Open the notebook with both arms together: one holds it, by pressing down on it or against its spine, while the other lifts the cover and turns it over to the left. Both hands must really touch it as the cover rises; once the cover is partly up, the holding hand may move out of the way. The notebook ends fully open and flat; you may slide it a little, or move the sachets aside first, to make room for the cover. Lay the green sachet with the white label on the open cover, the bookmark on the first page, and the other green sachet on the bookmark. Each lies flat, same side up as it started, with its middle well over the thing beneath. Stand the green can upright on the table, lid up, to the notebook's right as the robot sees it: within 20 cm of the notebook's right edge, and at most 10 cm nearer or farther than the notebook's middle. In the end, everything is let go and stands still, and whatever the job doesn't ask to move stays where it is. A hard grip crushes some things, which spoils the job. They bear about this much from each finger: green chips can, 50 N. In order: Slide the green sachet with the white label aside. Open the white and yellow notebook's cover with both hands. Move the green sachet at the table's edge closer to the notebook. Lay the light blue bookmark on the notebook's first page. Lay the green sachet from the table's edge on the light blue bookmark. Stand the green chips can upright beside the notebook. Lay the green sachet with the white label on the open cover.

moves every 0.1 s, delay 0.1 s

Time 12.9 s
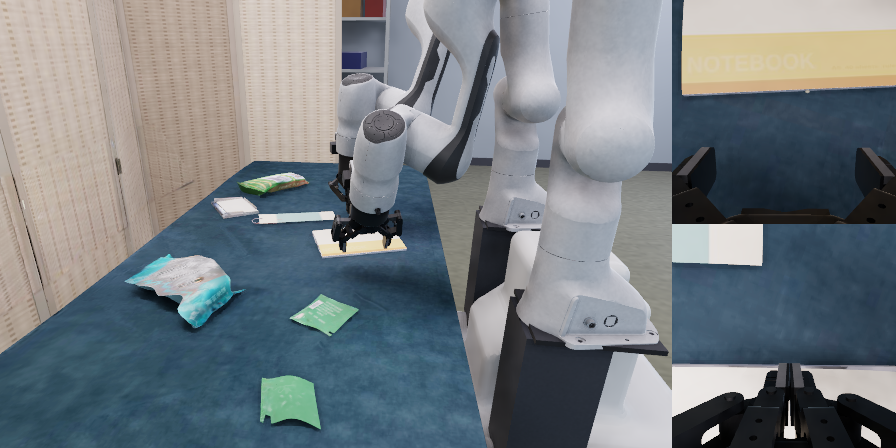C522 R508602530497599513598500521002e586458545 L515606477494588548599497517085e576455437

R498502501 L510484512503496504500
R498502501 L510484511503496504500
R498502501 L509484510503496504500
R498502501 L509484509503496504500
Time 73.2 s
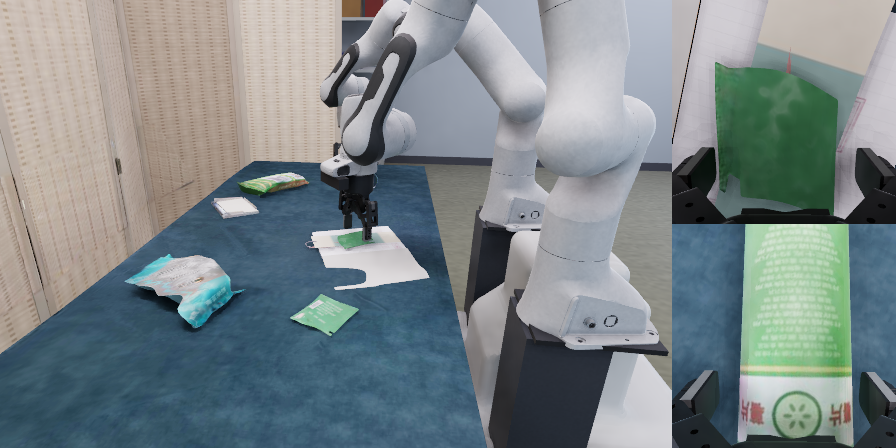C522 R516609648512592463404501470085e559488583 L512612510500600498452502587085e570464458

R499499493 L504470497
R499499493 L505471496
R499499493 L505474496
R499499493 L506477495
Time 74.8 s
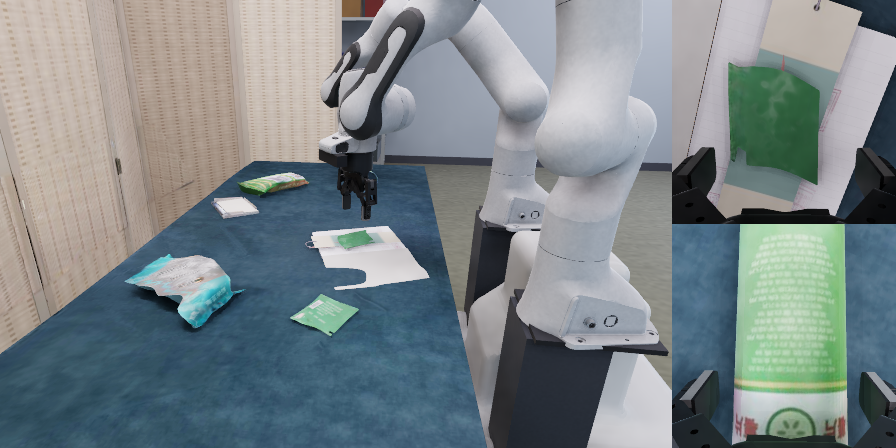C522 R516609647511593465404500470085e560486581 L511600511500600498451502587085e575460452

L507494494
L506494494
L506494495
L505494496
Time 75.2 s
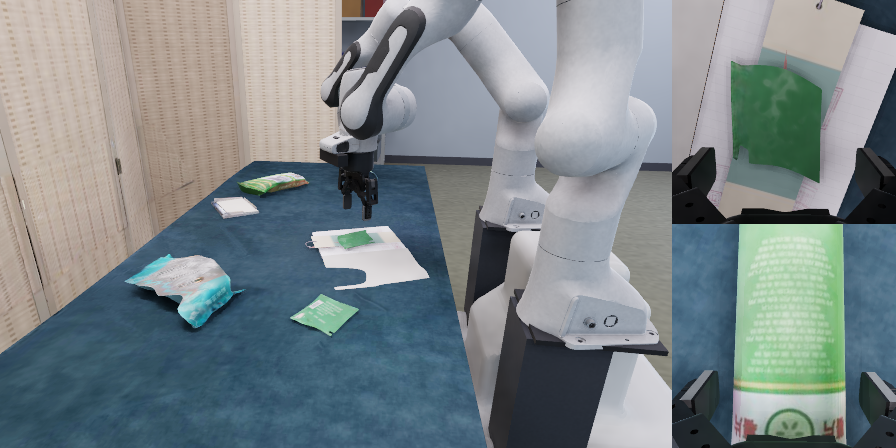C522 R516608646511593465404500470085e560486581 L512600510500600498451502587085e575459452

L504495496
L504496496
L504496496
L504496497
L504496497
L504496497
L504496497
L504496497
L504496497
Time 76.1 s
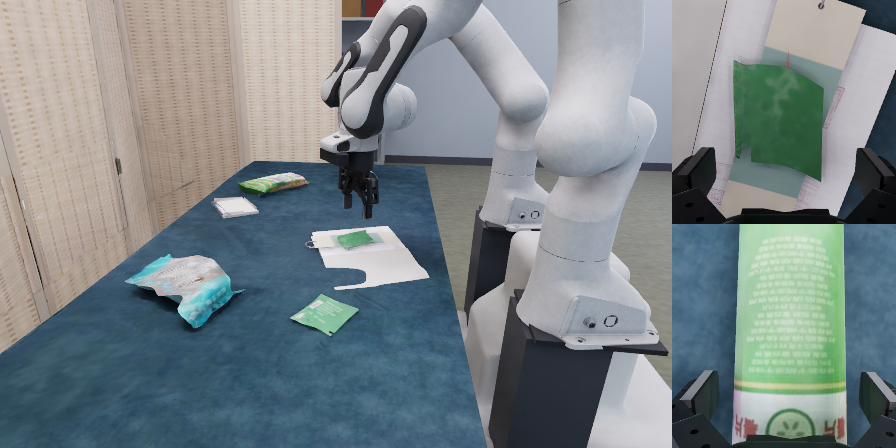C522 R516609647511593465404500471085e560486581 L512599510500600498451502587085e576459451

L503497498
L502498499
hold
hold
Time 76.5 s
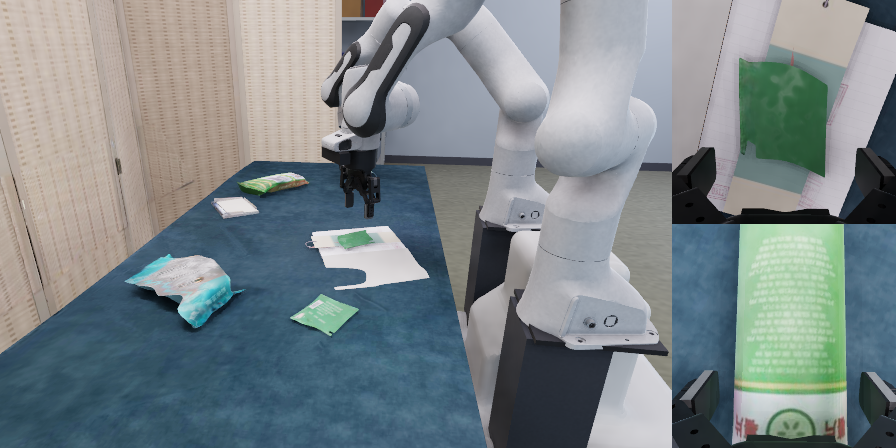C522 R516609647511593465404500470085e560486581 L513598509500600499451501587085e577458450

hold
hold
R500500501500500499460 L495501488499499499500
R500500501500500499460 L491502476499497497500
R500500501500500499460 L486502463498496497500
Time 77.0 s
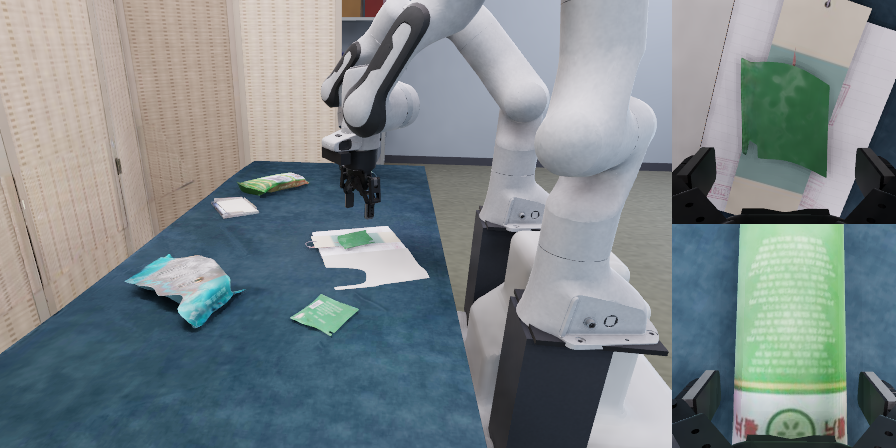C522 R516609647511593465404500470067e560486581 L513599508501600498450503587085e577458449

R500500501500500499475 L483502454498496496500
R501500500500500499480 L483501453499497496500
R501500501500500499480 L484500452499496495500
R501500501500500499480 L485499454498495495500
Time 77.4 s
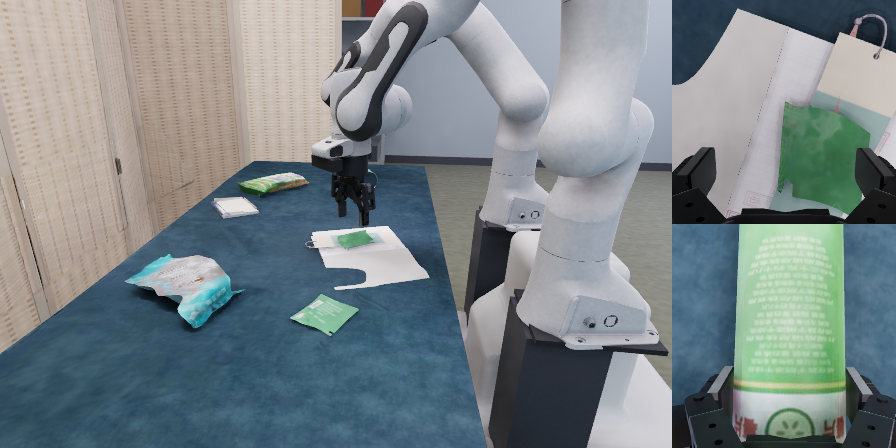C522 R516609646511593465404500470062e560486581 L508600494505600494446507584085e575458447

L486499456498495494500
R501493501501499501490 L486499456498495494500
R501485501501498502490 L484499456498495494500
R501478500501496504490 L483499457498495495500
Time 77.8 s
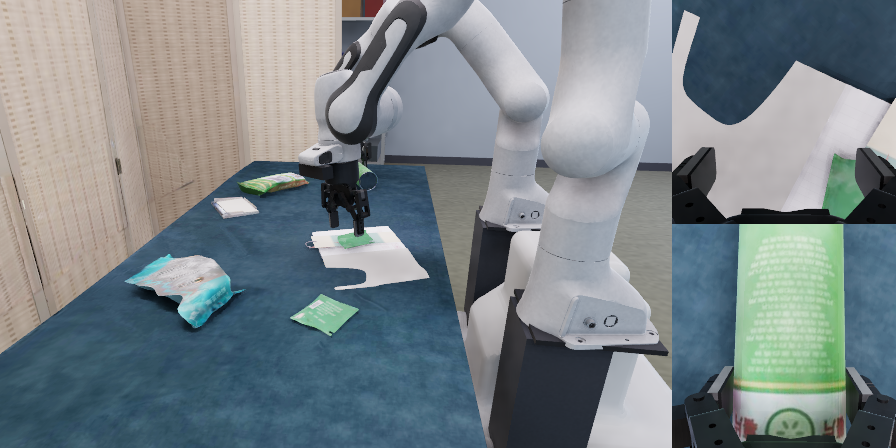C522 R516608647511593465405499470062e560485581 L505600480511599491440514579085e574458444

R501473496500494506490 L481499457498495495500
R502471492500493508490 L480499457498495495500
R504471488500492509490 L479499457497496495500
R504475482500491510490 L478500456497496495500
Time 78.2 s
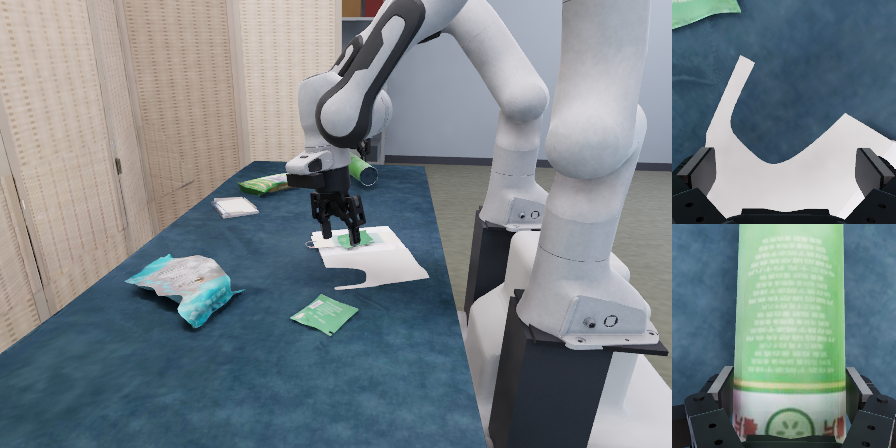C522 R515602647507594466407493464062e563481580 L501600466517598489436519574085e572457441

R504478477501489512490 L477501456496496495500
R503481473501488513490 L477503456496496495500
R502482470501488514490 L476505456496496495500
R501482468500488514490 L475507455496496494500
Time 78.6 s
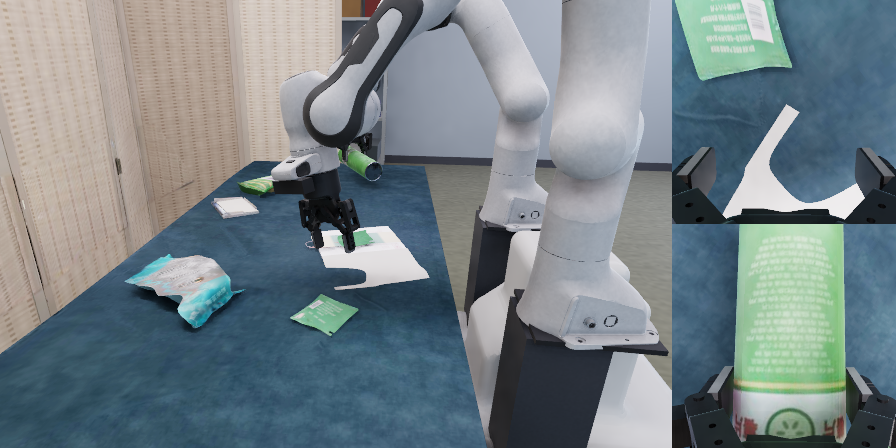C522 R515597643500594467413484453062e569474578 L498598452522597487432525569085e571458438

R501481468500489514490 L475509455495496494500
R500481468500489515490 L474511454494496494500
R499481469500489516490 L474512453494496494500
R498482469499490517490 L474512454494496494500
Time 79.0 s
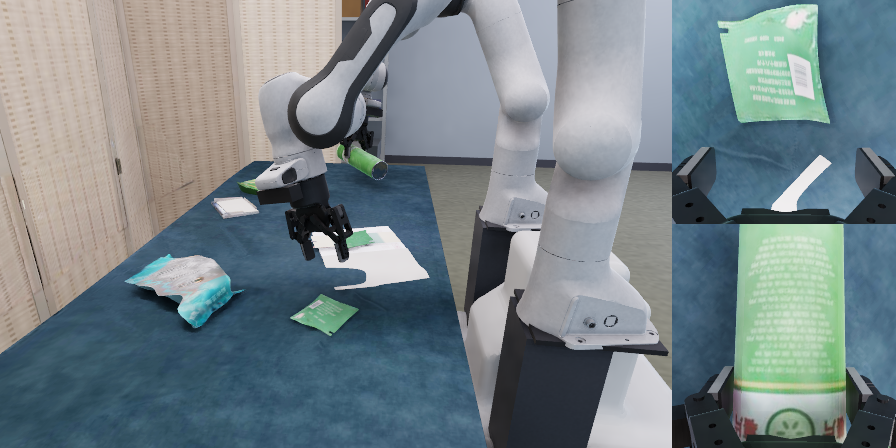C522 R516593636494594468423475441062e576468574 L494597439528595484428531562085e567459437

R497482469499490517490 L474513454494496493500
R497482469499490517490 L474514453494496493500
R497482470499491516490 L474515454494496493500
R497482470499491517490 L475521454494496494500
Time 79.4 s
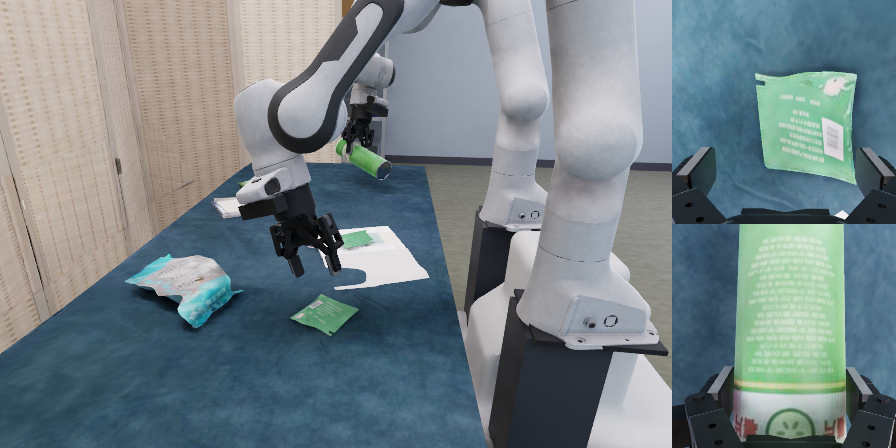C522 R516589629486593466436465431062e582463571 L491598425534592481426539555085e561462437

R497481470499490517490 L476527454494496494500
R497482471499491517490 L478531456494497494500
R497480468499489518490 L482527469496499495500
R497478465499487520490 L485521482498501496500
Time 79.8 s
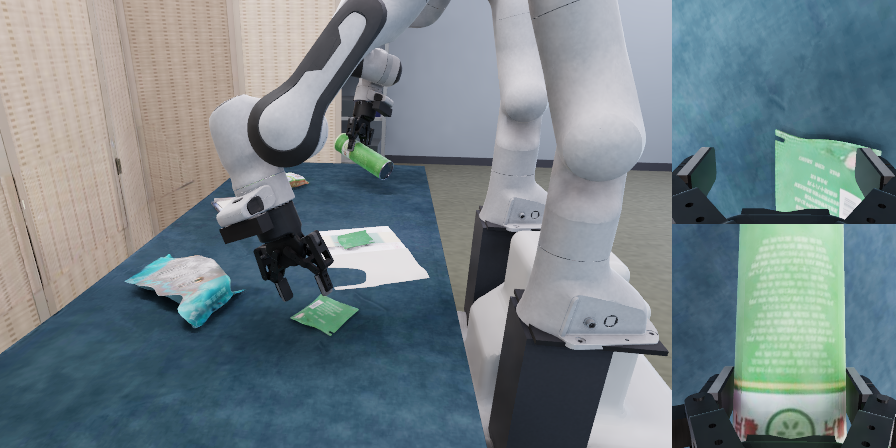C522 R516585622478590464451457424062e589459569 L487602412539589478424545548085e554466438

R498477462499486522490 L487515493500502497500
R498476461499485523490 L489510499501502498500
R499477460499485523490 L489508500501502498500
R499478460499485523490 L490508500501502499500
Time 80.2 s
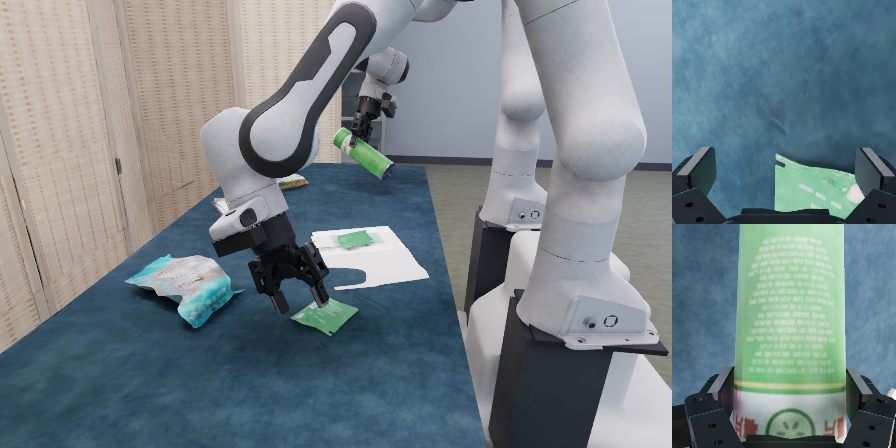C522 R515580612468585458475450417062e596456566 L487604411540589477425546547085e551469438

R499480460498485523490 L491509500501502499500
R499481459498485523490 L491510500501502499500
R499482459498484523490 L491510500501502499500
R498483460498484522490 L491510500501502499500
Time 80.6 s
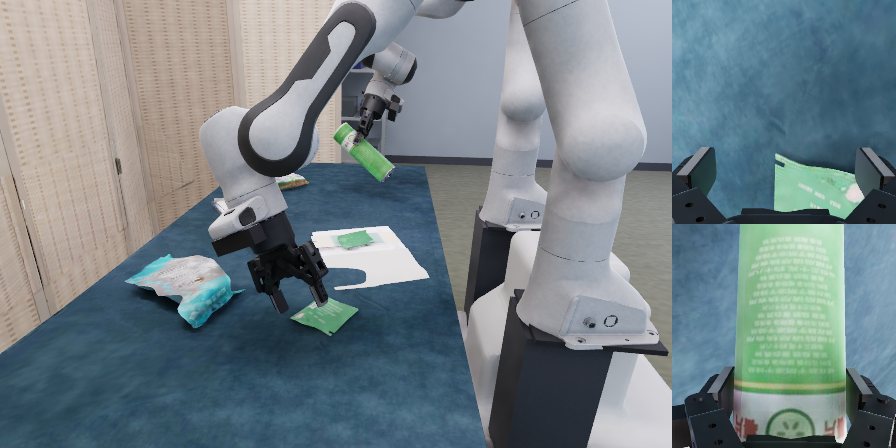C522 R515577602460578452502449414062e602454564 L486604411540589477425546547085e551469438

R497484460497484522490 L491510500501502499500
R496485460497484522490 L491510500501502499500
R496487460497484523490 L492510500
R496488460497484523490 L494509500
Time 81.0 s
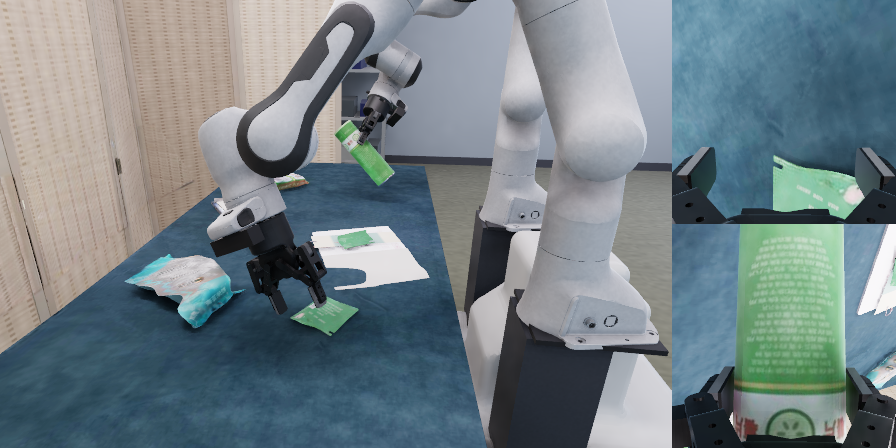C522 R516575593456570444529451417062e605453562 L485605410540588476426547548085e550470439

R496489459497484523490 L496506501
R495490459497485522490 L497504502
R494490459498485522490 L498502503
R494491459498485522490 L498501503
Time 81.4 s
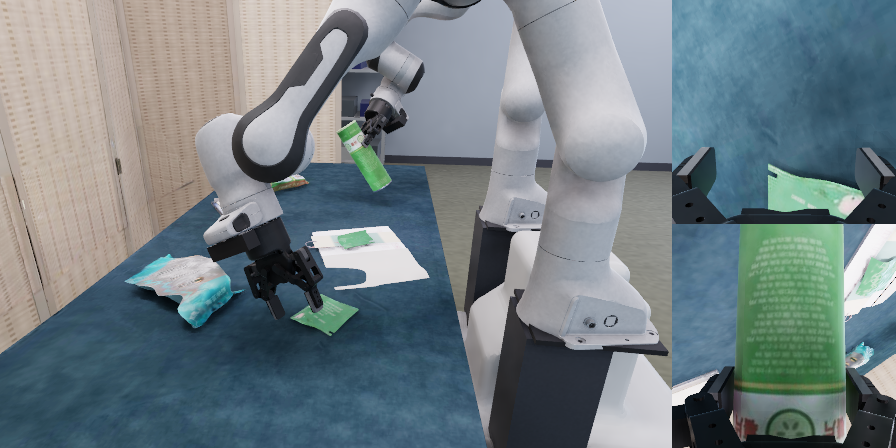C522 R516574582455561435553459426062e605453562 L485606410540588475426548548085e549471439

R494492460498484522490 L499501503
R494493460497484522490 L499501503
R493494462497485522490 L499501503
R492497463497485522490 L499501503
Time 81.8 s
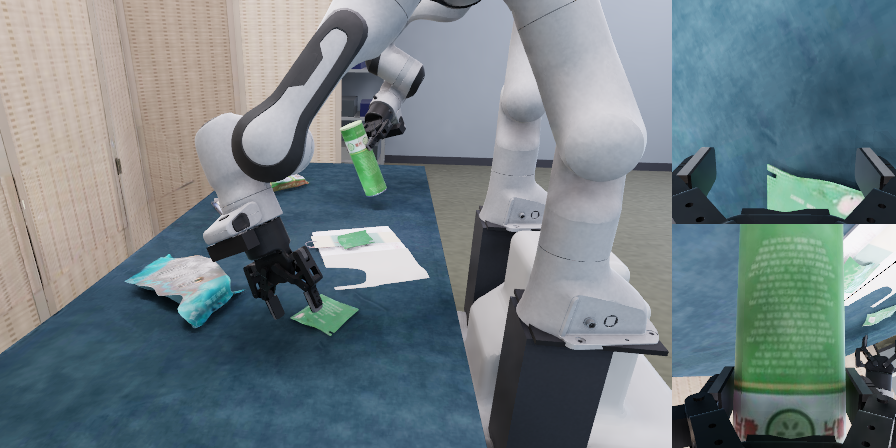C522 R516572571457552426574473439062e604453562 L484606410540588475426548548085e549471439

R492499464497485521490 L499501503
R492500466497486520490 L500501503
R491501474497490515490 L500501502
R491503479497492513490 L500501502
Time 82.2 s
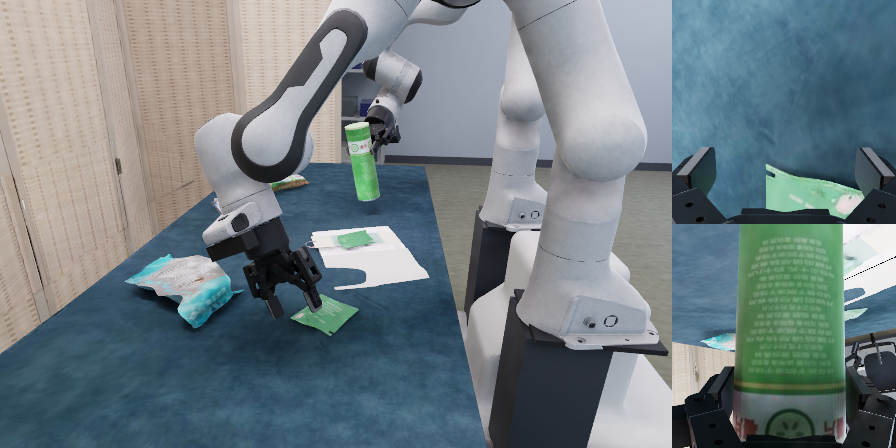C522 R516572561462544419587488453062e601454562 L484606410540588475426547549085e549471439

R490503484497493512490 L500501502
R489503486497494511490 L500501503
R488505491496496509490 L500501503
R487507495496498506490 L500500502
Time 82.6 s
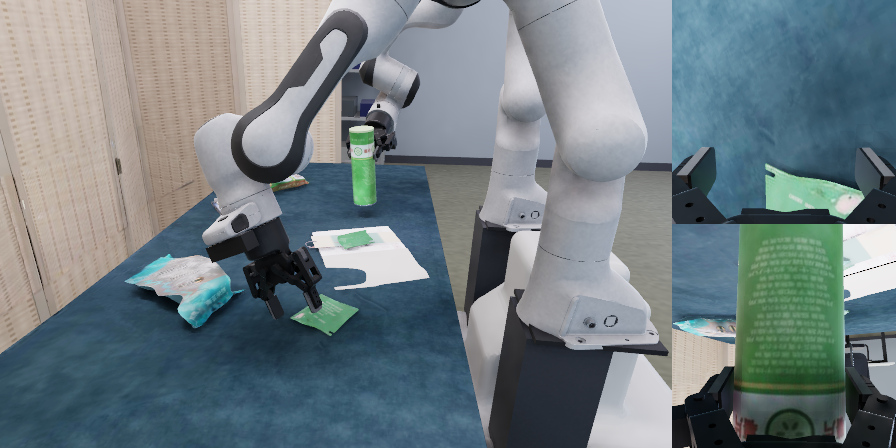C522 R517574556466541415592496461062e598455562 L484606410540588476426547549085e548471439

R487509498496500505490
R487509500497500504490
R487509500497501504490
R487506499496501504490
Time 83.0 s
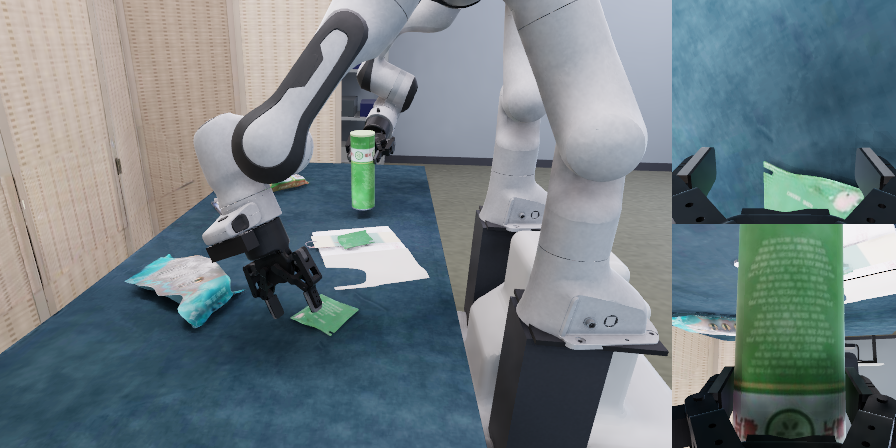C522 R517577556467541415593499464062e594456563 L484606411540588477426547549085e548471439

R487503499496502503490
R487501499496502503490
R487499500496502502490
R487498500497503502490
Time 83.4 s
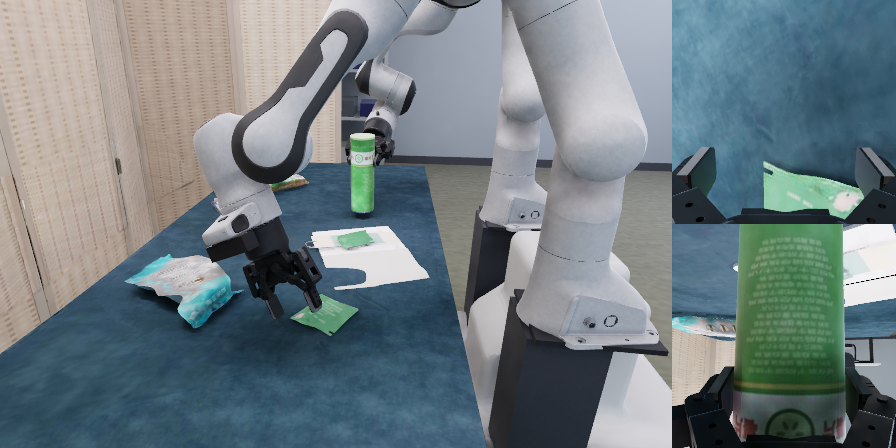C522 R517578556468540414594499465062e592457564 L484606411540588477426547549085e548471439

R488498500497503502490
R488498500497503502490
R488498500497503502490
R488498500497503502490
R488501500497503502490
R488504500497503502490
R491507499497502502490
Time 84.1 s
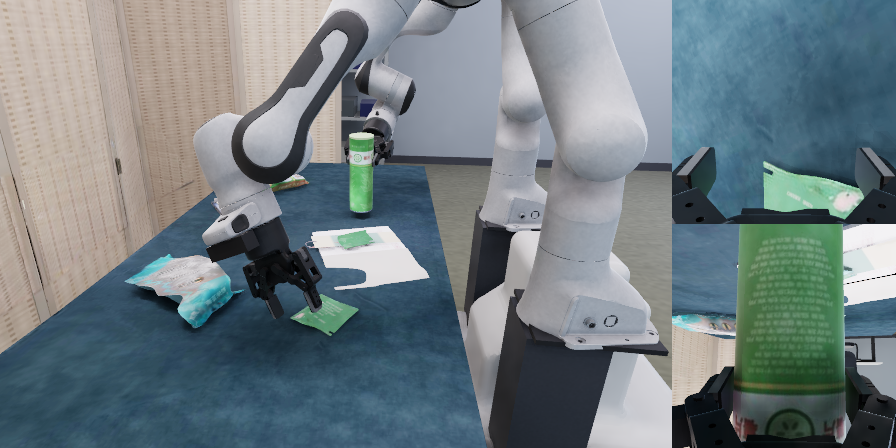C522 R516578556467539414593500464062e591457564 L484606411540588477426547549085e548471439

R492509499497501501490
R493511499497501501490
R492510500
R492510500
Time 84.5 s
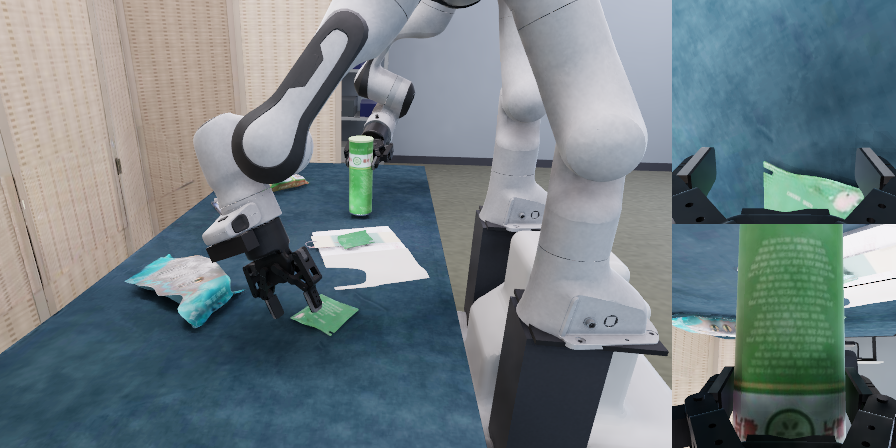C522 R516581556467539414593500464062e589458564 L484606411540588477426547549085e548471439

R492510500
R492509500
R492509500
R492510500
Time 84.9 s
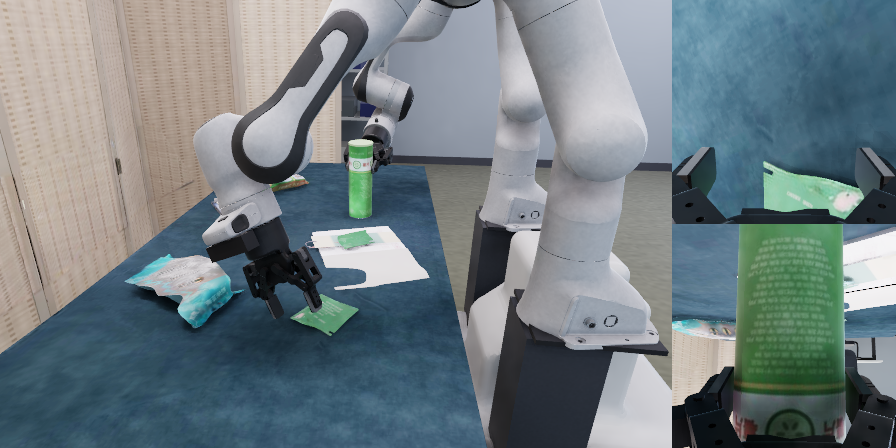C522 R515583556467538414593500464062e587459565 L484606411540588477426547549085e548471439

R493512500
R493515500
R494518500
R494520501
